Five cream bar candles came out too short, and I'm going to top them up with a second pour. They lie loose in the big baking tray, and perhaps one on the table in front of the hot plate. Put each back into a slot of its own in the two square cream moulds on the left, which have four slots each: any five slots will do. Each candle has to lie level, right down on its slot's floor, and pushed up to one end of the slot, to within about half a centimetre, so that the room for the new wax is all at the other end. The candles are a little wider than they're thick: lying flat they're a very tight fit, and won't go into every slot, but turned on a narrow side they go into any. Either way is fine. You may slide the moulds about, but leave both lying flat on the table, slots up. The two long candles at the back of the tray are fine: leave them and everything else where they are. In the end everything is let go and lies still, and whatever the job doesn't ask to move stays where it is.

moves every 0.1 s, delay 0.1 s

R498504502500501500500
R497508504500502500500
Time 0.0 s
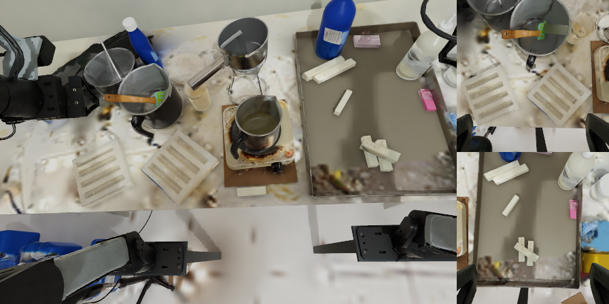C566 R587591323499588547600500503098 L410592316498588547600501504098

R492520510499505501460
R488529515499508501460
R490521513500508500465
R491520515502510500485
R492521519503512500492
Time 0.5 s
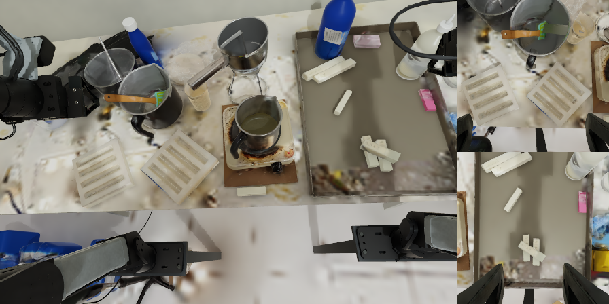C566 R583601326500591543600501499048 L410592316498588547600501504098

R489532521501512501500
R493522517502510500500
R493523520502511500500
R492525521502512500500
R488534522501513501500
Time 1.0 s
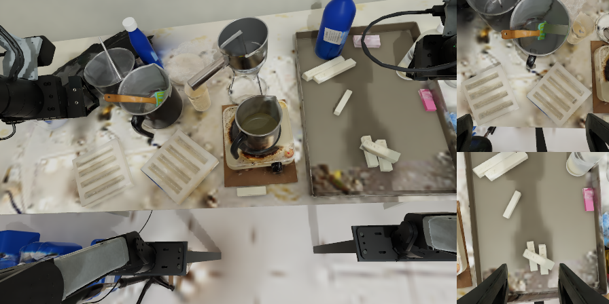C566 R578612332504591541599501488044 L410592316498588547600501504098

R492527518501510500500
R492526519501511500500
R491525520502512500500
R488533522501512500500
R492527516500510500500
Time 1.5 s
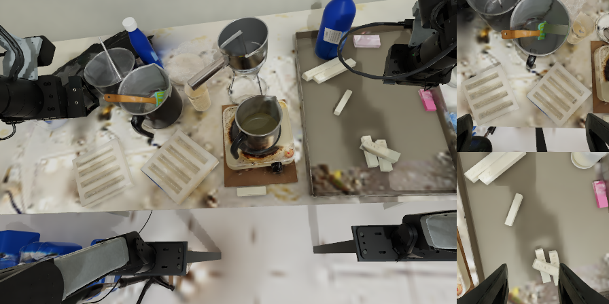C566 R573625338508592538597501478044 L410592316498588547600501504098

R492527517501511500500
R491527518502511500500
R487535520500512500500
R491529515500510500500
R492529516500510500500
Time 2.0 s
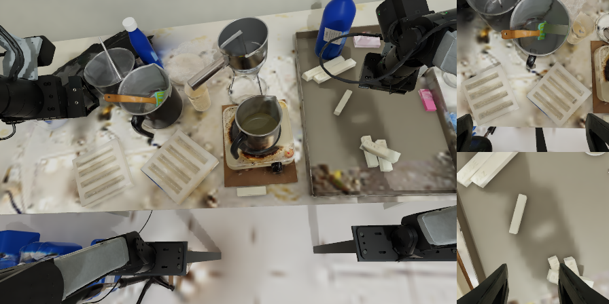C566 R569636343511593535595501468044 L410592316498588547600501504098

R491528516501511500500
R488535519500512500500
R490528514500510499500
R492528514500510499500
R493526515502510499500
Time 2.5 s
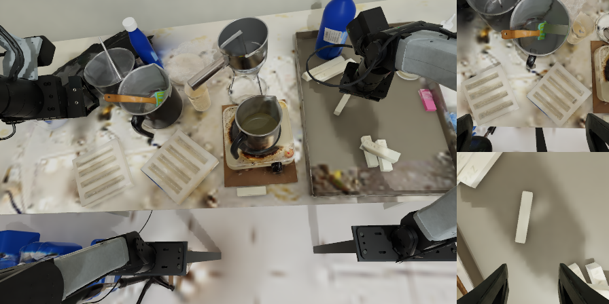C566 R564650348514594530591500458044 L410592316498588547600501504098

R492530516501510500500
R494524514501508499500
R496520512502507499500
R497514511503506499500
R497513510503506499500
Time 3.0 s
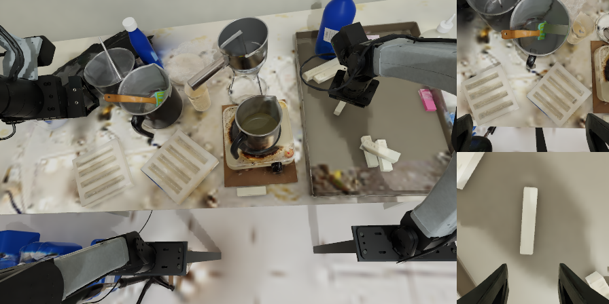C566 R562661352516595528587500450044 L410592316498588547600501504098

R498514507501505499500
R499513505501504499500
R500511504501503498500
R500510503501503498500
R500511501500503498500
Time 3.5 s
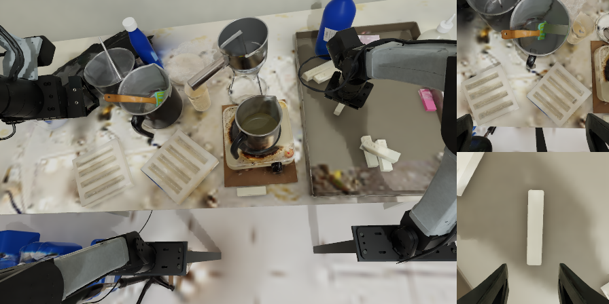C566 R561665353516595528585501447044 L410592316498588547600501504098

R501513500499503498500
R502513498499502498500
R502510498499502498500
R502507497
R503506497498501497500
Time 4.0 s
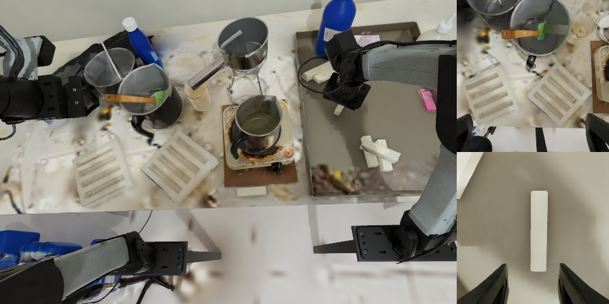C566 R560667355516594529584502446044 L410592316498588547600501504098

R503506496498501497500
R503506496498501497500
R503506496498501497500
R502505496
R501503497
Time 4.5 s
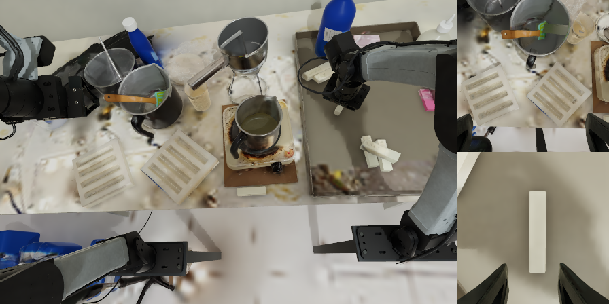C566 R561668354518594528584501445044 L410592316498588547600501504098

R501501497
R501500498
hold
hold
hold
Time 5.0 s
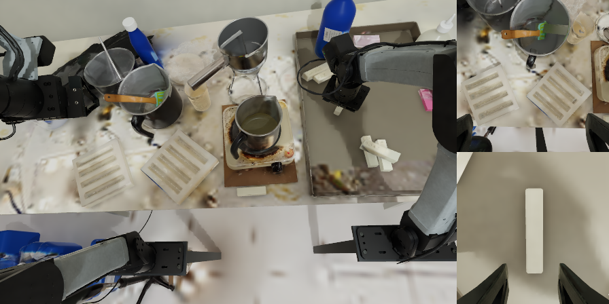C566 R561669354519594527583499445044 L410592316498588547600501504098

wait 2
R500502500
R500503500
R500506499
R499509498
R499509498
R499509499
R499509500
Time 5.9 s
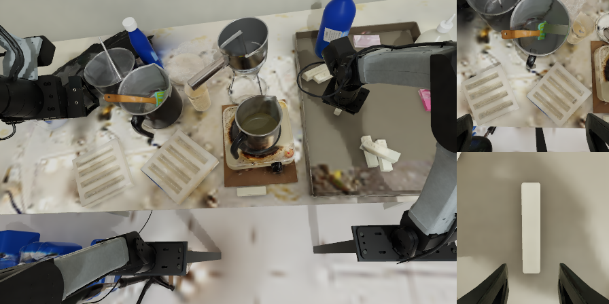C566 R561671352519595526583498445044 L410592316498588547600501504098

R499508501
R499509501
R499509502
R499508502
R499509501
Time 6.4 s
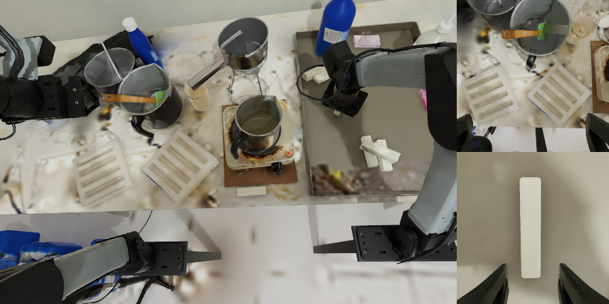C566 R561674352519595526583498445044 L410592316498588547600501504098

R499510501
R499509501
R499509502
R499509502
R499508502
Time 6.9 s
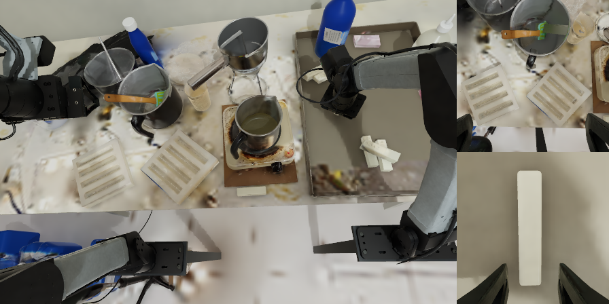C566 R561677352519595526583498445044 L410592316498588547600501504098

R499508501
R499507501
R499505501
R499503501
R499502501
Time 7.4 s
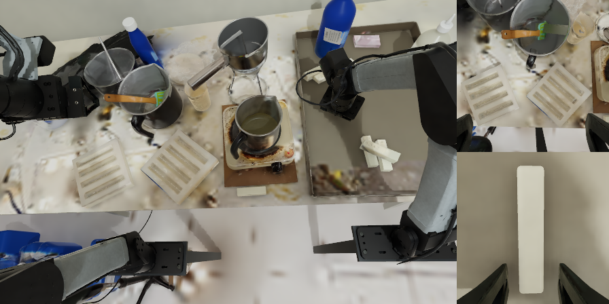C566 R561679352519595526583498445044 L410592316498588547600501504098

R499502501
R500502501
hold
hold
hold
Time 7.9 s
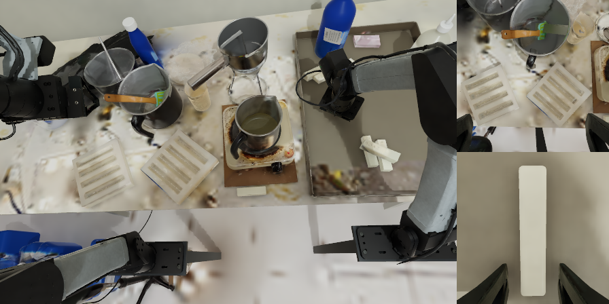C566 R561679352519594527583499445044 L410592316498588547600501504098

hold
R500500499500501500463
R500500499500501500463
R500500500500501500482
R500500500500500500491
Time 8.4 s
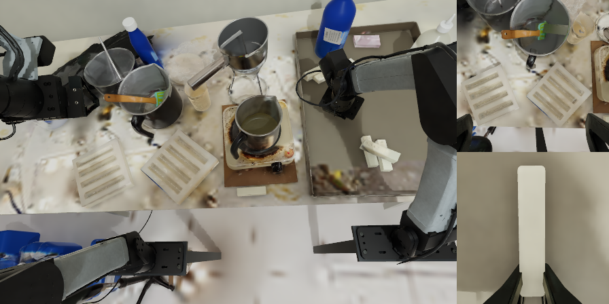C566 R561679353519594527583499444017 L410592316498588547600501504098

R500500500500500500491
R500500500500500500491
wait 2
R500497500 L502501500500500499500
R500494501 L504501499500500498500
R500485502 L510504498499501494460
R499477504500500501490 L515505497499501490460
R498466505501499503490 L525509495499502484478
R496456507502499504490 L532511493499502480500
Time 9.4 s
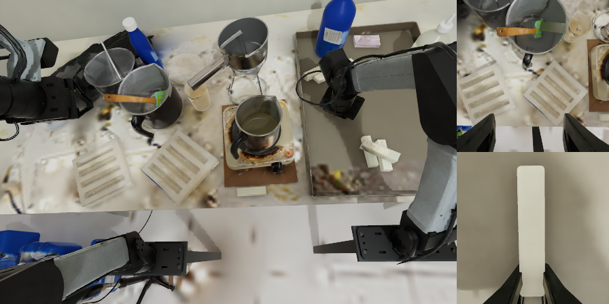C566 R561679352520595525583497444017 L412594315502589546600496503059

R491449503505497509490 L537511492500503477500
R485446498506496513490 L540509493501503476500
R480450486507494518490 L540507495501503476500
R476458474506492521490 L539506497502503476500
R479471475504492518490 L531502500502502481500
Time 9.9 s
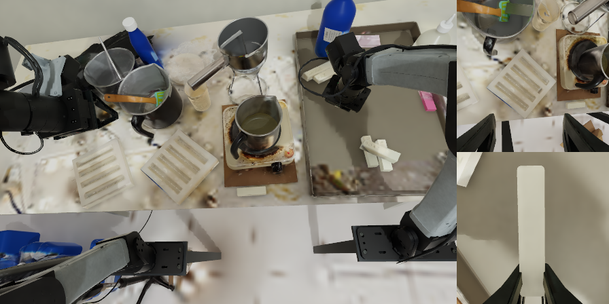C566 R557664348507595530584511447017 L425601311527587541595469502059

R476471478505491520490 L530501500502502481500
R473469480507491522490 L531501500503502481500
R475470482507492520490 L527501499502502483500
R473465482509491522490 L529501498502502482500
R471463482510491523490 L531500499503502480500
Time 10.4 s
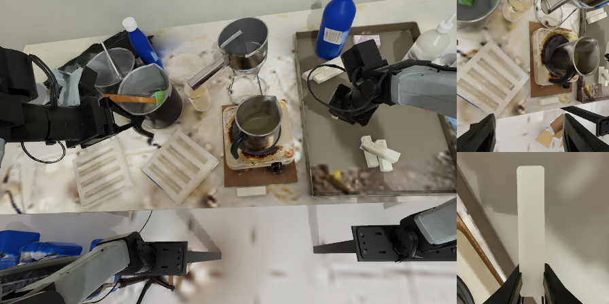C566 R551657337486594532583529453017 L434605310544581539588452502059

R474468483509492521490 L528501498502502482500
R473466482509492522490 L529500498502503481500
R470464481509491524490 L530499500503503480500
R473468482508492521490 L527499499503503482500
R470465480509492523490 L528499499502502481500
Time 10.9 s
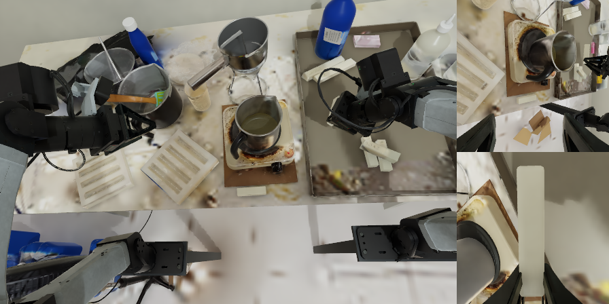C566 R545649327464586535578549460018 L443610307560571537576435502059

R467464478509491524490 L530498499503502480500
R470468481508492522490 L527498499502502482500
R467465481509491523490 L528497499502503481500
R464465480510491525490 L529496501503503480500
R468468482509492522490 L526497500503503482500
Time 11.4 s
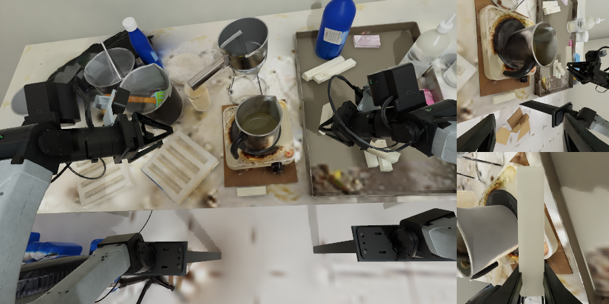C566 R537643318446576536569565467017 L451613306571561535564424502059

R466466481509492523490 L527496499503502481500
R463463482510492525490 L528494500503502479500
R467467484510492523490 L525494500503502481500
R466464482510492524490 L526493501503503481500
R464460482511492526490 L527492502504503480500
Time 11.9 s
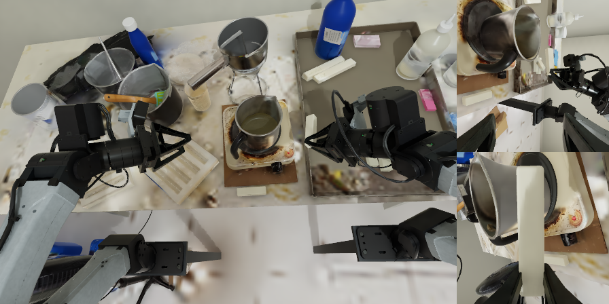C566 R527639309429561535556579474018 L460618304582547533548412503059

R467462484511492523490 L524492500504503482500
R467459483511492525490 L525491500504502481500
R466456482512493526490 L527488502505502479500
R470459483512493524490 L524488501505503482500
R467456486512494525490 L525485502505502481500
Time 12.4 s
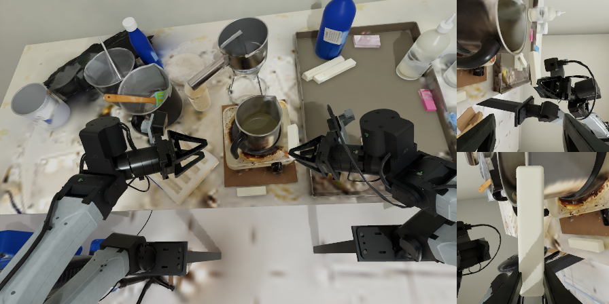C566 R515635297414541528538591483018 L471624301591529530529404506059

R467454492513496526490 L525480505506502481500
R468456493512496525490 L525483503506502482500
R471458496512497524490 L520481505506500485500
R475456502512498522490 L515477506508499487500
R478457503512498521490 L512477506509498488500
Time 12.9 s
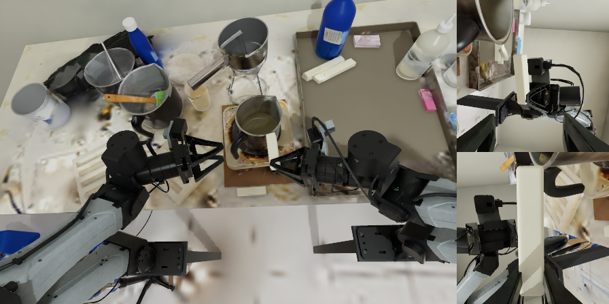C566 R504631294407525525522597487018 L480624301595514527512401508059

R482458502511498519490 L510481505507498490500
R485460501511498518490 L508485504506499492500
R488462500510498515490 L506485503506499494500
R489465500510498514490 L505487503506499494500
R489467500509498513490 L505490501505499495500
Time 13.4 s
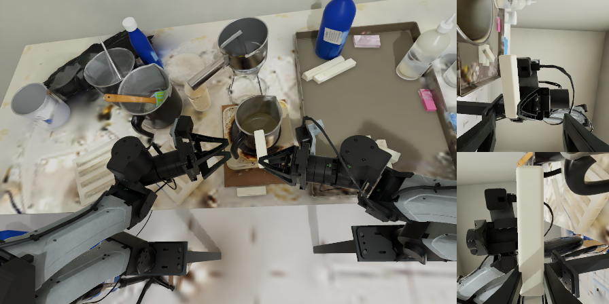C566 R499628294404515525513599490018 L483622301596506528505400505059

R488469501509498513490 L505492501504499495500
R488468501509498513490 L505492501504500496500
R491466502509498512490 L503491502504500496500
R493465501509498511490 L501492502504499497500
R494465501509499511490 L501492501504499498500
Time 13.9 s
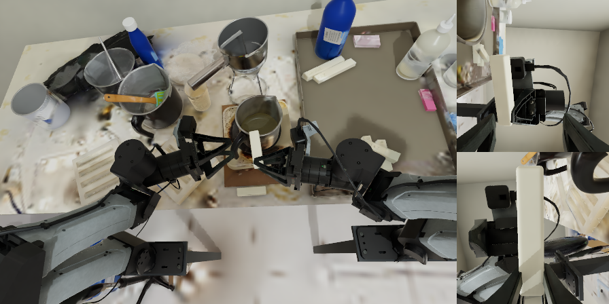C566 R497628294404512524510599491018 L484621301596503528502400505059

R495468501508499510490 L501493501504499498500
R496470501508499509490 L501494500503500498500
R496471501507498509490 L500494500503500499500
R497474501507498508490 L500497500
R498480500505499506490
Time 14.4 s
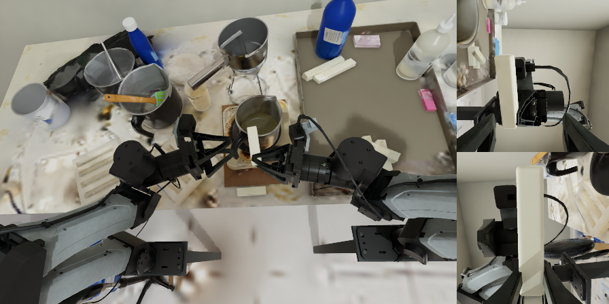C566 R495624295403506525505600495018 L484620301596501528500400502059

R500489498503499503490
R500495498
hold
hold
R500502500
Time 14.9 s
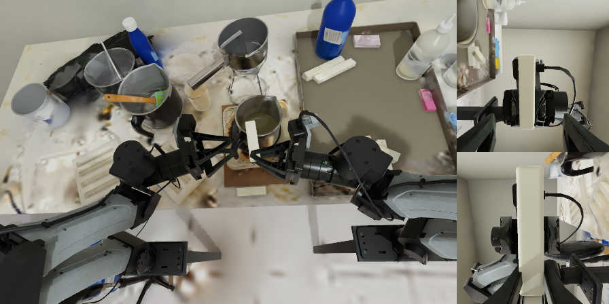C566 R495620294403501524500600498018 L484620301596501528500400502059

R500502500
R500502500
R500502500
R500503500
R500502500
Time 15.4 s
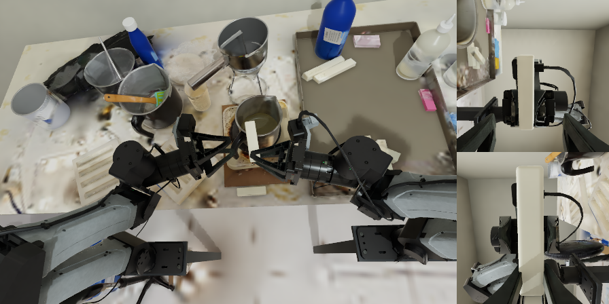C566 R495620294403501524501600499018 L484619301596501528500400501059

R500502500
hold
hold
hold
hold
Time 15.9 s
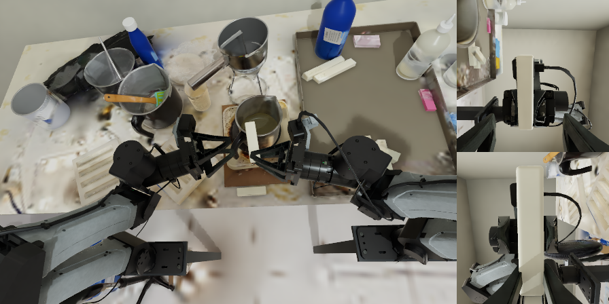C566 R495620294403502524501600498018 L484620301596501528500400502059

L503500502
L506501503
L513502505
L517502507
L515498508502498498500
L513495509503497497500
L511494508504497497500
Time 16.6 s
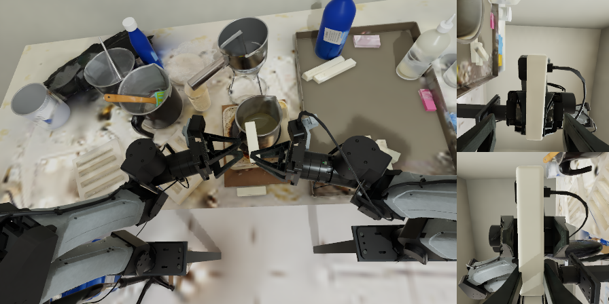C566 R495620294403502524501600498018 L490623302596503527502400504059

L511493508503498497500
L510493507503498498500
L508494507502498498500
L508495506502498498500
L508497505
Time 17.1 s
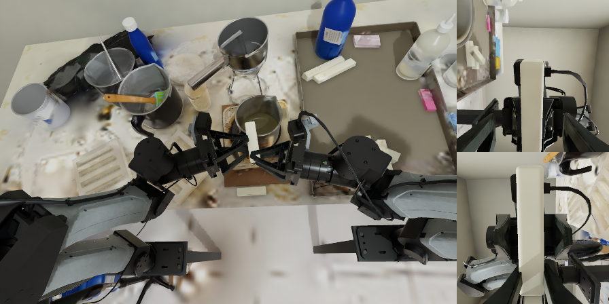C566 R495620294403502524501600498018 L493622303596502527501400502059

L507497505
L504496504
L502496505
L501496503
L502496503
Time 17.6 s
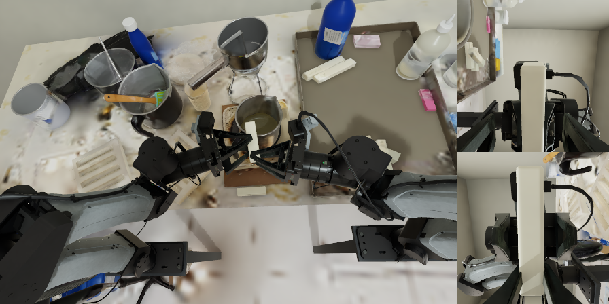C566 R495620294403502524501600498018 L495622303596502528501400502059

L502496503
L501497502
L501498501
hold
hold
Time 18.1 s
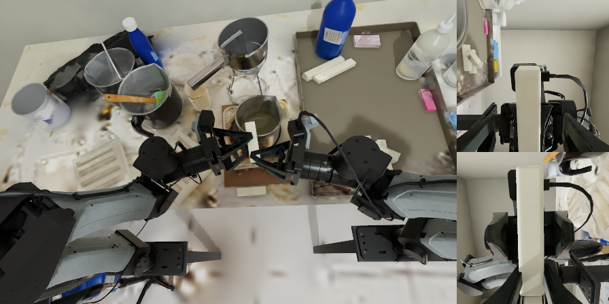C566 R495620294403502524501600498018 L495621304596500529500400500059

hold
hold
hold
L500501500499500500460
L500501500499500500460
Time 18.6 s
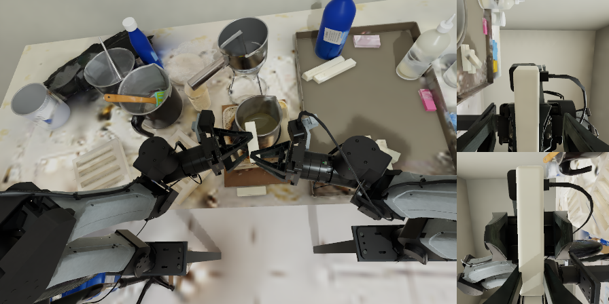C566 R495620294403502524501600498018 L495621304596500529499400501041

L500501500499500500467
L500500500500500500488
L500500500500500500490
L500500500500500500491
L500500500500500500491
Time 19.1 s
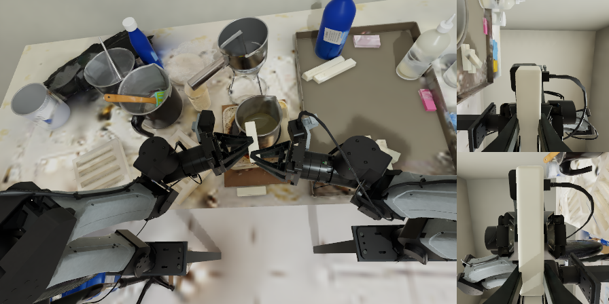C566 R495620294403502524501600498018 L495621304596500529499400501018

hold
hold
R500500500500500500521
R500500500500500500521
R500500500500500500516
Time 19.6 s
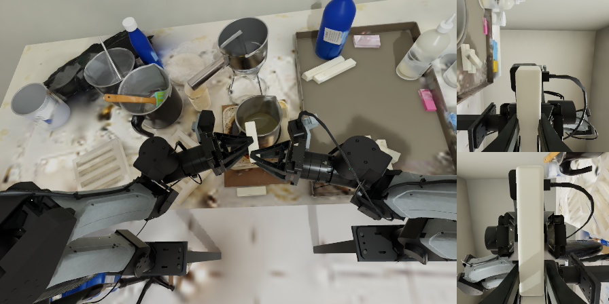C566 R495620294403502524501600498029 L495621304596500529499400501018

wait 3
R503500499 L497500500
R506500498 L494500499500500501490
R514501496501499499500 L487501499499499502490
R522505493501498497500 L480501497498499504490
R531513493501497493507 L472506498496498508490
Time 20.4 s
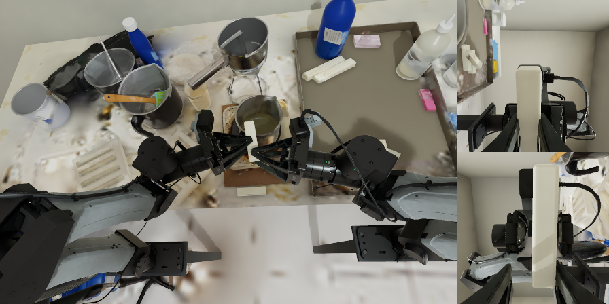C566 R498616294403498524498600501037 L493619305595500531499400501018

R535518492501496490507 L469515496493498512490
R538527494503493484500 L471527498489497518490
R540535495503490479500 L474537500485496522490
R541543496503487475500 L477540502483495524490
R539545494503484473500 L477537504483495524490
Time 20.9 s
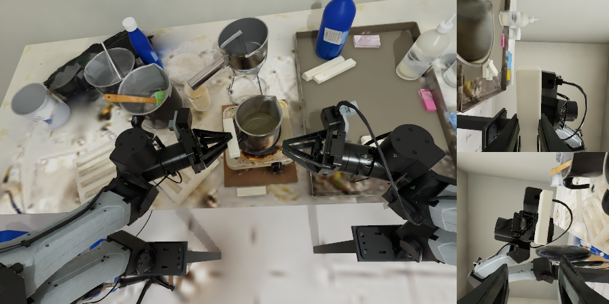C566 R513616297403504526507599513044 L483621307592514537512401507018

R526535489500484479500 L482532502487496519490
R526532485501482481500 L480532502487495520490
R530532485502482481500 L478531502487494521490
R527527487501486485500 L481523503490495517490
R530526486502485485500 L479524504490494518490
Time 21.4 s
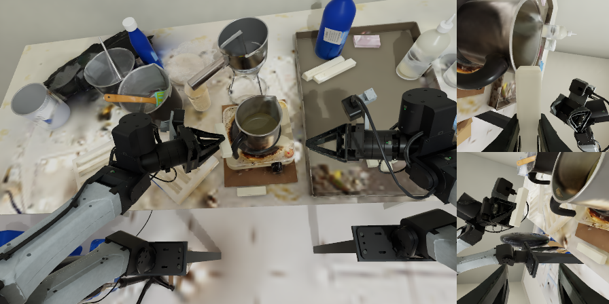C566 R528624303406530519534591524044 L476630311581542540535409524018

R532527482503483484500 L477528504488494520490
R527521484501486488500 L480524503489495518490
R529519482503486487500 L478523504489494519490
R532519480504485486500 L476525503488493520490
R527516485502488488500 L478522501490494517490
